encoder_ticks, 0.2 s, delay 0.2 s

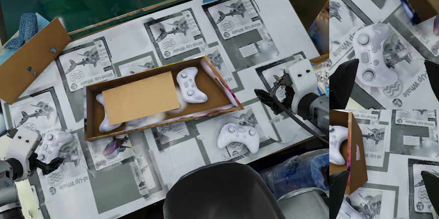R joints 3 -59 -43 -32 79 72 -1, 255 -269 173, 73 13 -67, 15 -99 -2, 80. L joints -31 79 -16 23 -27 30 -68, 275 315 92, 31 -39 -87, -68 -72 8, 77. Camera 113 56 771, 26 -9 -96, -30 -95 0
2079,1376,1561,1683,2948,2872,2035,80,1690,2944,1866,2310,1736,2393,1273,77

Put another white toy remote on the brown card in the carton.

2079,1376,1561,1683,2948,2872,2035,82,1701,2940,1888,2343,1753,2385,1278,78
